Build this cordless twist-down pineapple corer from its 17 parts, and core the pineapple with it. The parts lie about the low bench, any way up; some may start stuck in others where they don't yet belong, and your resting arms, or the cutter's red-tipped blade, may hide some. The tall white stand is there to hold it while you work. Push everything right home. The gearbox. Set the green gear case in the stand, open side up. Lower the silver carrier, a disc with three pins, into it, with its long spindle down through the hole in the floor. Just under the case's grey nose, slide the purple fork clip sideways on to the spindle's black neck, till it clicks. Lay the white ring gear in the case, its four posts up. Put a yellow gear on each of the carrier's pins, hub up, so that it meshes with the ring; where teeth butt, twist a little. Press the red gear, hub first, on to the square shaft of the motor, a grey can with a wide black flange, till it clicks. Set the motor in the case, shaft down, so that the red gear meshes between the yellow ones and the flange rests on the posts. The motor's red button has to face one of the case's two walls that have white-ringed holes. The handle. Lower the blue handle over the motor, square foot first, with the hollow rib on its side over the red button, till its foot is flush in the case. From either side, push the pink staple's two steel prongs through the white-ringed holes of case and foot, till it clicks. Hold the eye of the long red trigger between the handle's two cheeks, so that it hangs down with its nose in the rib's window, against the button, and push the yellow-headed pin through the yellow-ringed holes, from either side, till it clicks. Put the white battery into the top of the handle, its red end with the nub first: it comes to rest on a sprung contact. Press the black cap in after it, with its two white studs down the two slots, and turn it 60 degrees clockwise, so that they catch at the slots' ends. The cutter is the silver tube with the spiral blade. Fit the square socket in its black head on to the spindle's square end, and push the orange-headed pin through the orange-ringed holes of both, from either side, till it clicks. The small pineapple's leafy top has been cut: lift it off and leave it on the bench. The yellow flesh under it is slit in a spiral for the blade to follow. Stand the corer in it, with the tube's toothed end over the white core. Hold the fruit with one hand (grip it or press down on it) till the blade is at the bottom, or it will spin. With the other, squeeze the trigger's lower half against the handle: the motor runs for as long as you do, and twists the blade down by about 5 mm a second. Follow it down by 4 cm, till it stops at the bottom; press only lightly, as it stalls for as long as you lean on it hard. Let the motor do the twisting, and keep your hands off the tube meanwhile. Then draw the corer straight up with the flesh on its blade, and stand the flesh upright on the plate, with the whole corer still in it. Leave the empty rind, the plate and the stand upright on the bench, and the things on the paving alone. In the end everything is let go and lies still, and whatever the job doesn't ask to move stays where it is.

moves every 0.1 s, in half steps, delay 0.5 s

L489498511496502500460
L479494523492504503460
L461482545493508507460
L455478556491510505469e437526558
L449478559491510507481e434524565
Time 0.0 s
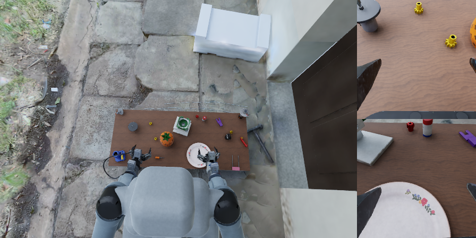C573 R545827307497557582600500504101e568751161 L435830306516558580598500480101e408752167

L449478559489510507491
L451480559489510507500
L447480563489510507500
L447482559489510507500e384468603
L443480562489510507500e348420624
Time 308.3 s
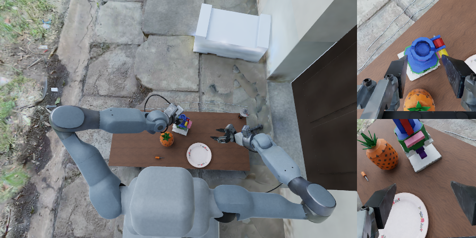C573 R553801323435569533567531568069e630703228 L496776341536586536570501429042e397666301

R526528515490490469500
R528528513488492467500
R528528511488492467500
R547534508485490458500e462358646
R570540509483488448500e440346665
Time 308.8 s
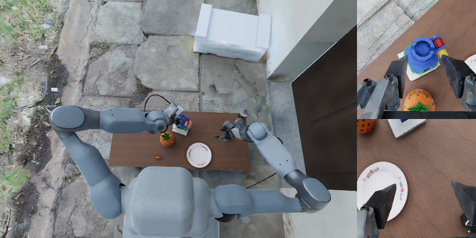C573 R561809324455587520568520570069e630707234 L496776341536586536570501429042e397666301

R594540512482488440500e415340676
R611536514484488436500e393352673
R603530517485490441500e382388650
R568524512489490459500
R537520503491494477500
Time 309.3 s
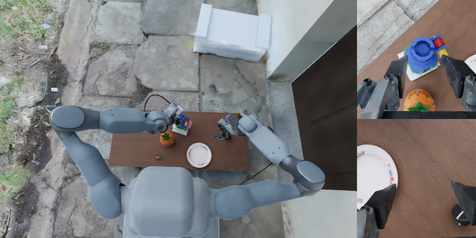C573 R561817325472596507565514574069e624698256 L496776341536586536570501429042e397666301

R524518501492496483500e437482556
R520516501494496483500e434484555
R519514504496494482500
R518514502494496487500
R514512500495498489500e444494537
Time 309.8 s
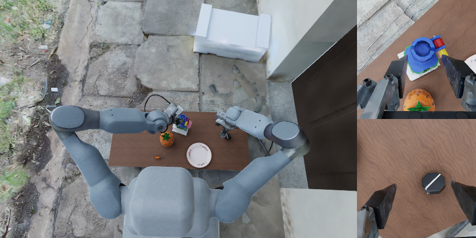C573 R577825327510599495561498579069e604678287 L496776341536586536570501429042e397666301

R514510502497498488500e436490538
R517508504497494488500
R515508504497496490500
R506506501e466498518
Re473492511
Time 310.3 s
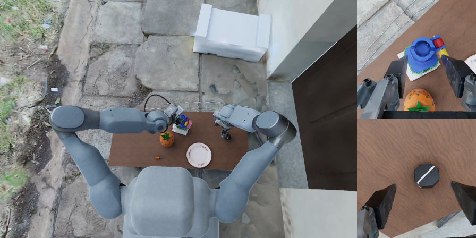C573 R581829327522597490559495580069e591676297 L496776341536586536570501429042e397666301

R504498503
R502496504
R500498504
hold
hold
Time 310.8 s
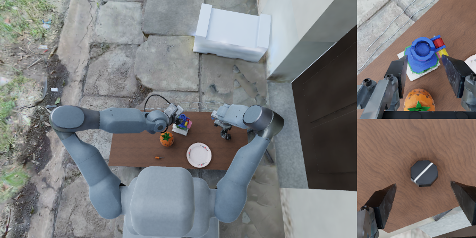C573 R583830327528595488557493582069e582676303 L496776341536586536570501429042e397666301

hold
R502510500
R506520497
R509534493e470516520
R511538493500500502500e459516523
R515532492
R515522492
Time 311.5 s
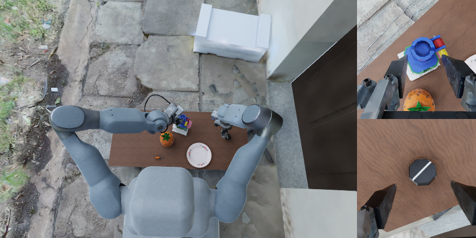C573 R584830328529595489557492582069e580676304 L496776341536586536570501429042e397666301

R507520495e473512513
R506518497e468510514
R509516495
R507516493
R503512496
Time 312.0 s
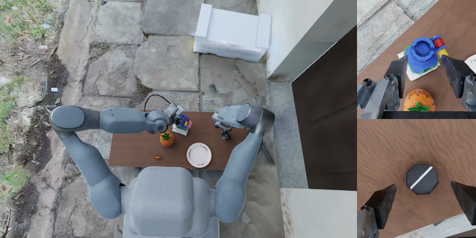C573 R586838326528595489557493582069e575679307 L496776341536586536570501429042e397666301

R504512498
R504514498
R502510498
R502504498
hold
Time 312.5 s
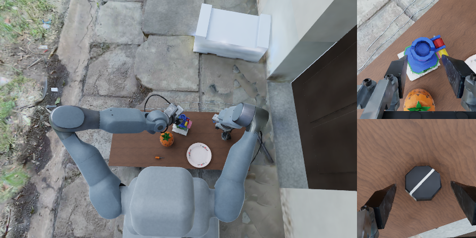C573 R587841326528595489557493582069e572682309 L496776341536586536570501429042e397666301

hold
hold
R500502498500502500463
R500502498500502500463
R500500498498500500473
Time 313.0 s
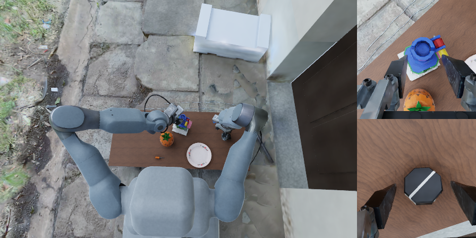C573 R587843326528595489557492582069e572683309 L496776341536586536570501429042e397666301

R500500500498500500489
R500500500500500500489
R500500498500500500489
hold
hold
hold
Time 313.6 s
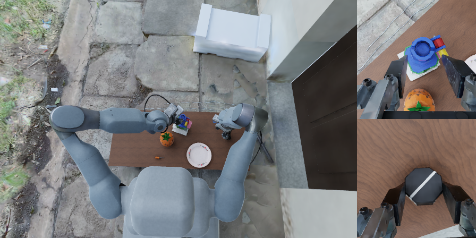C573 R587843326527596489557493582044e572683309 L496776341536586536570501429042e397666301

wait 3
R500488500 L492504497509506489513
R500478500 L483510496517510478513
R499454504 L471526481515510474509
R496438502502498502490 L475528475513510474500
R477434509505496509490 L475526479511510476500
R461440511506494515490 L477524481511508478500e437560462
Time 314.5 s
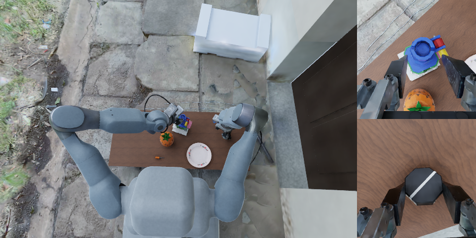C573 R587842325527596489557493582043e573681308 L497774343540583540568502427046e394668299

R463454511504494514490 L480520486508506483500e454550470
R457458511506494515490 L484520486506506483500
R445458515508492517490 L485516492510506483500
R439454516508492519490 L479522493510504483500
R463470511504494514490 L485518492503502492500
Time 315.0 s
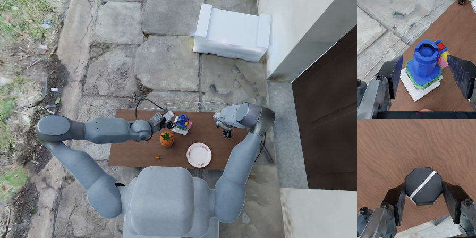C573 R583831326523597491556494583043e574672305 L493778342560566546561500421054e378678292

R465470510504494514490 L485518494503502492500
R451462514506492517490 L489508495510506485500
R442454517509492521490 L477522493510506483500
R465472510505496511490 L483520494505504491500
R465472510505496511490 L483520496505502491500
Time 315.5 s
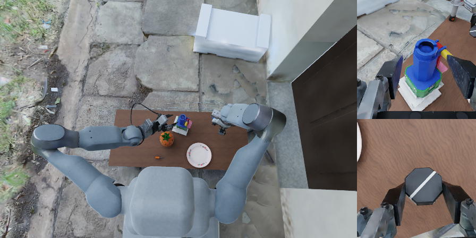C573 R571820329508600497551498586043e577661298 L489782341571551548557498418054e369688284

R449462512506492517490 L487508496510506485500e488536485
R440452518509490521490 L479522493510506483500e486542484
R463470513505494511490 L484516500505502489500
R465470510505496511490 L486514498505502491500
R451462512506492517490 L488506498512506484500
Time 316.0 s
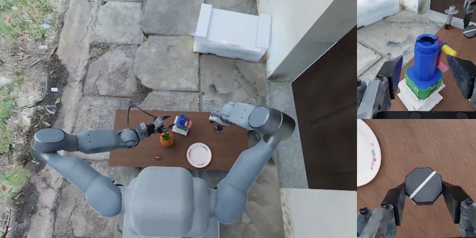C573 R560812332495600502547501588043e580656293 L488782341580537548552500414054e366694281

R440452518509490521490 L481518494512506482500
R463470513506496513490e520498483 L486518498505504491500e490542481
R463470511504496514490e522500483 L494512499e485532474
R451462510506492517490 L499498504
R440452518509490521490
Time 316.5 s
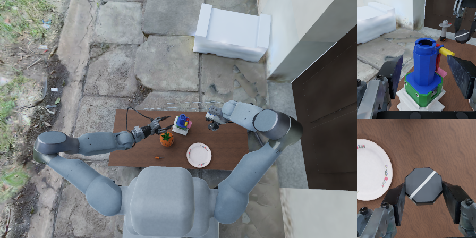C573 R548802334480598506540503591043e584652288 L486784340586521546547501412054e364701279

R465470510505494511490
R465472512505496511490 L498502496e492516483
R451462514506494517490 L498502496e489520479
R439452516509492521490
R463470513506494513490
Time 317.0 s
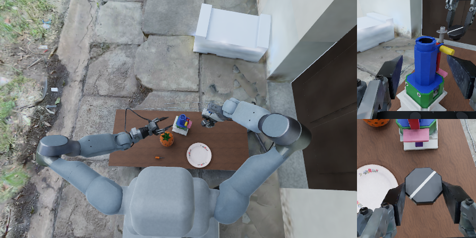C573 R535793337465593509534504594043e588651284 L484786340588516545546501411054e363707277

R463470511506494513490
R451462514506494517490
R442454517506492519490 Le494516487
R465472512505496511490 Le494518485
R465486512506496513490e513520504
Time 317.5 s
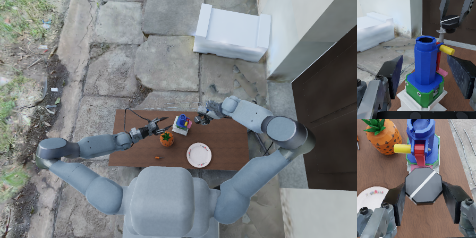C573 R525785339453588511529503596043e591651282 L484786340588517545546501411054e361709274

R457490511506494515490
R457492511504494516490
R465494510503494512490
R477506509503496510490
R483512506503498508490 Le497514488
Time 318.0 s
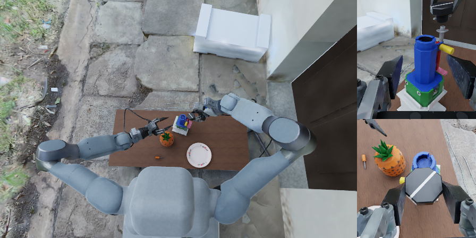C573 R514777342441580513523502597043e593653282 L484787340588517545546501411054e361710272

R489516505 Le494516487
R489512505502498504490
R489512505
R490514503500498504490
R488512503
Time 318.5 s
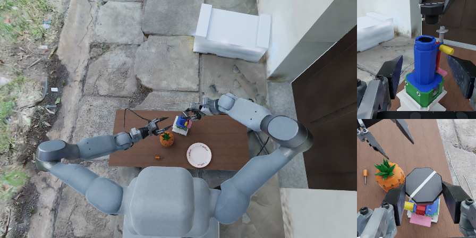C573 R506777344433573512519501598043e594658285 L484787340588517545545501411054e361711272

R493510505
R495504505
R499500504 Le499508494
Le499508494
hold
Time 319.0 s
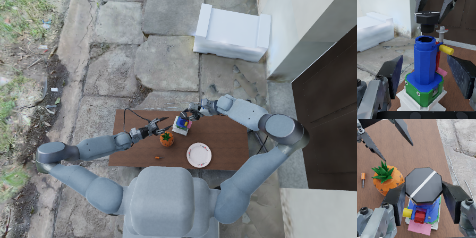C573 R503779344430571512518501598043e594661287 L484787340588517545546501411054e360713270

hold
hold
R498508502502500500490
R496514500504498498490
R498516498
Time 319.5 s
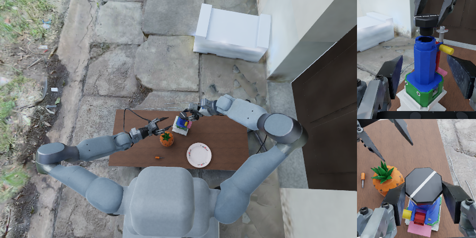C573 R503780344430571512517501598043e593662288 L484787340588517545546501411054e360713270

R500512496
R502510498
R500510500
R502512500
R502512498
R502514498
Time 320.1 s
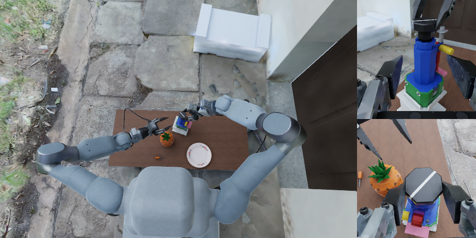C573 R502782345431571512517499599043e593662289 L484787340588517545546501411054e360713270

R502516500
R500514500
R500512500
R500512500
R502512500
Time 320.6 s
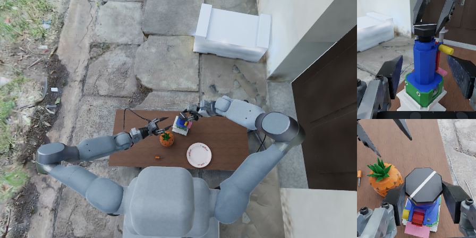C573 R502784345431571512517499599043e593663290 L484787340588517545546501411054e360713270

R502510498
R502506500
R500504500
R500504500
R502504500
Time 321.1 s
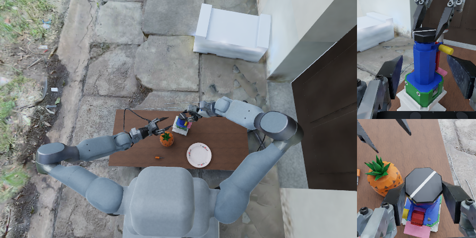C573 R502786345431571512516499599043e592665291 L484787340588517545546501411054e360713270

R502504498
R502504498
R502504500
R502504500
R502504500
R502504500
R502504498
R502504498
R502504500498516498490
R502504502498532498490
R504506498500540498490
R505506495500540500490
R505506495498538500490
R506506497498538498490
R505506495500538498490
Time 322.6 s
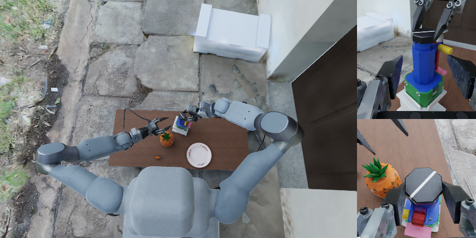C573 R502786345432571517524499597044e593664290 L484787340588517545546501411054e360713270

R505506495500538498490
R505506495498538498490
R503506494498538498490e509520505
R503506494498536500490e505524511
R503506494498536500490
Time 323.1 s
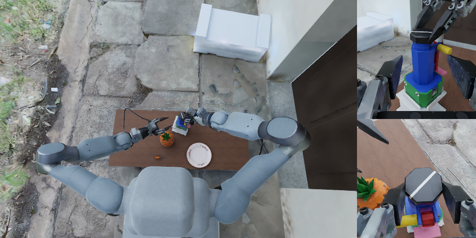C573 R502786347442571540556499583044e597664286 L484787340588517545546501411054e360713270

R501506496498538500490
R499506494498538498490
R499506494498536498490
R499506492498534500490
R499506492498520500490
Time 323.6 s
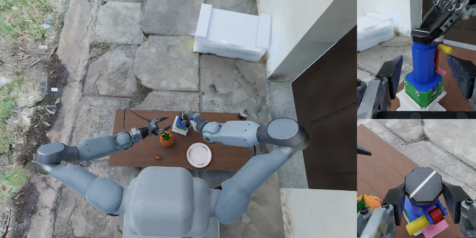C573 R503786348459571557581500558044e598667287 L484787340588517545546501411054e360713270

R497506494
R502504498
R502504498
R502504498
R502504498
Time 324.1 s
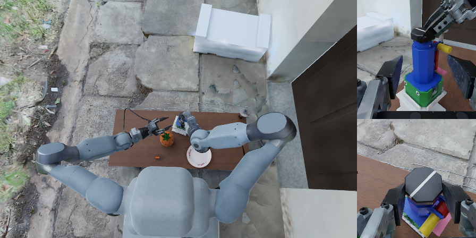C573 R504787348479571567596500529044e592671295 L484787340588517545546501411054e360713270

R502504498
R502504498
R502504498
R502504498
R502504498
R502504498
R502504498
R502504498500500500517
R500502500500500500517
R500500500500500500513
R499494504
R506472483
R513448462
R511450460
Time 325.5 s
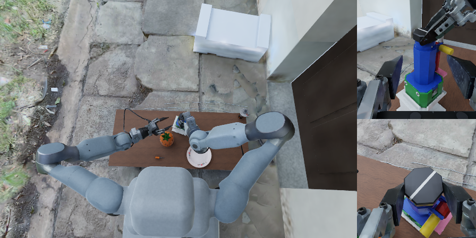C573 R504788347480572567596500528055e591671295 L484787340588517545546501411054e360713270

R506464471
R504482487
R501490496
R502496500
R500496502
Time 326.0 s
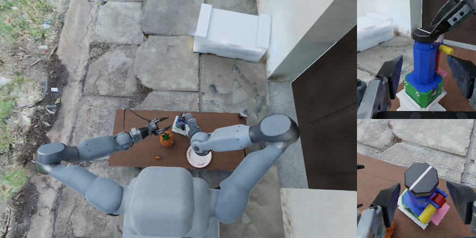C573 R506781342480572567596500528059e594669292 L484787340588517545546501411054e360713270

R500496502
R500496502
R500496502
R500496502
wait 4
R505510491498496498500 L497508492491496511520
R510520483496490497500 L492514483483492524520
R521538471491484495500 L491502479481490525514
R528550462489480495500 L495498478482492520500
R526544468491484495500 L498498484488496516500
